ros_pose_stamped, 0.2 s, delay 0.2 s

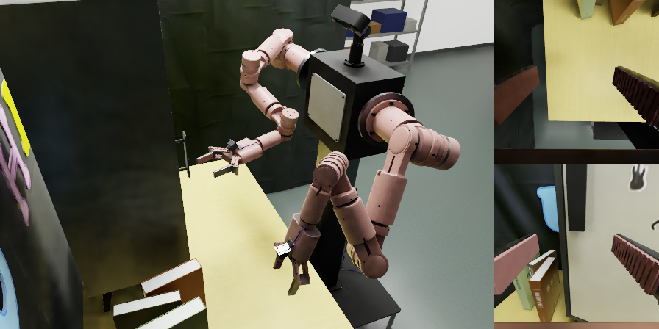R 501 111 454, 94 33 0, 33 -94 -1, 81. L 389 451 292, 27 2 -96, 1 -100 -2, 81. Camera 691 1009 1090, -28 -78 -56, -94 34 0
right_pose: {position: {x: 0.5008, y: 0.1105, z: 0.4542}, orientation: {x: -0.697, y: -0.117, z: -0.697, w: 0.123}}
right_gripper: {position: 0.0814}
left_pose: {position: {x: 0.3889, y: 0.4509, z: 0.2918}, orientation: {x: -0.991, y: -0.005, z: -0.136, w: 0.010}}
left_gripper: {position: 0.0814}

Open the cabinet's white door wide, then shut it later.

right_pose: {position: {x: 0.4991, y: 0.1248, z: 0.4777}, orientation: {x: -0.664, y: -0.129, z: -0.723, w: 0.141}}
left_pose: {position: {x: 0.3906, y: 0.4494, z: 0.2924}, orientation: {x: -0.991, y: -0.005, z: -0.136, w: 0.010}}
